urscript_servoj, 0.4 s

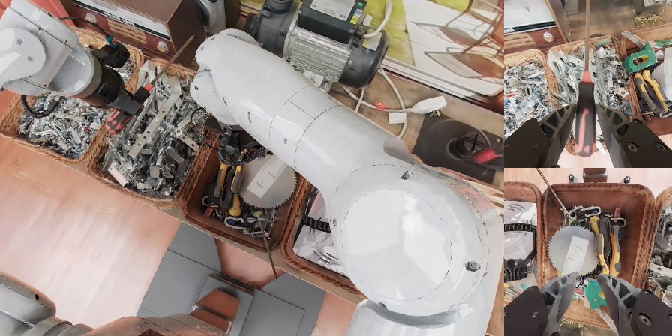R joints -154 96 144 -75 29 -32 69, 392 58 140, -7 -15 -99, -9 99 -14, 36. L joints 107 15 -107 -119 -146 59 46, 371 312 187, 25 -5 -97, -20 -98 0, 29. Camera 185 -38 779, 26 12 -96, 41 -91 0
servoj([-2.6910, 1.6706, 2.5091, -1.3139, 0.5147, -0.5578, 1.2109]) # right
rq_move(138) # right
servoj([1.8609, 0.2595, -1.8754, -2.0779, -2.5421, 1.0267, 0.7999]) # left
rq_move(162) # left

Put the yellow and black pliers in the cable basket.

servoj([-2.8083, 1.8558, 2.5151, -1.1559, 0.4742, -0.5920, 1.2006]) # right
rq_move(149) # right
rq_move(255) # left
